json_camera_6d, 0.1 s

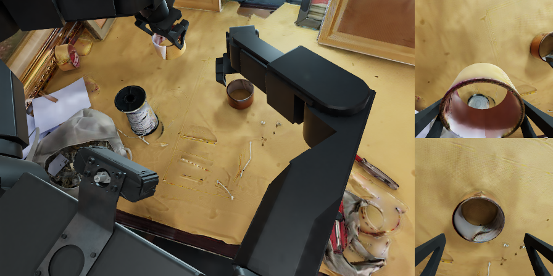R 102 -162 835, 12 41 91, 99 -4 -12, 99. L -106 -265 782, 16 38 91, 82 46 -34, 83. Base. Camera 759, -11 -46 -88
{"right": {"position": [0.102, -0.162, 0.835], "rotation": [0.007, -0.913, 0.407, 0.992, -0.044, -0.116], "gripper": 0.099}, "left": {"position": [-0.106, -0.265, 0.782], "rotation": [0.545, -0.803, 0.241, 0.823, 0.457, -0.338], "gripper": 0.083}, "base": [0.000, 0.000, 0.000]}

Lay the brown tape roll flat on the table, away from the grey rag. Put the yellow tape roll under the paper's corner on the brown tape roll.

{"right": {"position": [0.118, -0.154, 0.820], "rotation": [0.010, -0.902, 0.432, 0.993, -0.043, -0.112], "gripper": 0.100}, "left": {"position": [-0.074, -0.255, 0.774], "rotation": [0.558, -0.796, 0.235, 0.814, 0.469, -0.342], "gripper": 0.071}, "base": [0.000, 0.000, 0.002]}
